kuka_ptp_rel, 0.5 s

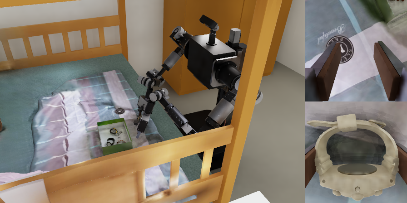R joints 137 -97 -129 -80 16 104 30, 478 -89 33, 30 6 -95, 23 -97 1, 60. L joints -137 -81 143 -99 -32 105 -29, 611 262 200, 32 -9 -94, -49 -87 -8, 30. Camera 959 1473 1308, -28 -78 -56, -94 34 0

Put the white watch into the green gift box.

R: PTP_REL {A1 2.55, A2 0.02, A3 -0.24, A4 -1.70, A5 2.06, A6 3.41, A7 1.42}
R: GRIP(19.3)
L: GRIP(28.7)
